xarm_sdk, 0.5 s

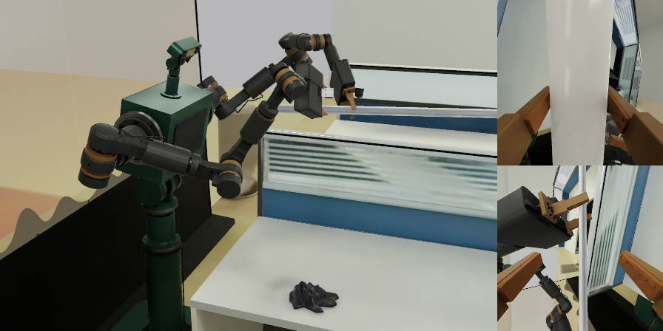R 563 45 512, 25 85 -46, 15 -50 -85, 72. L 636 126 468, 46 -58 -68, 21 -67 71, 46. Base. Camera 950 -1670 939, -32 88 -34, 94 35 0
right.set_servo_cartesian([562.8, 44.6, 512.1, -118.3, -14.5, -8.8])
right.set_gripper_position(849)
left.set_servo_cartesian([635.7, 125.8, 467.9, 133.6, -10.6, 28.5])
left.set_gripper_position(543)
base.move(0.0, 0.0, 0.0)

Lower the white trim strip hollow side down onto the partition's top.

right.set_servo_cartesian([509.4, 50.7, 503.0, -148.8, -33.9, 7.8])
right.set_gripper_position(850)
left.set_servo_cartesian([625.7, 141.9, 435.4, 159.8, -15.3, 32.4])
left.set_gripper_position(6)
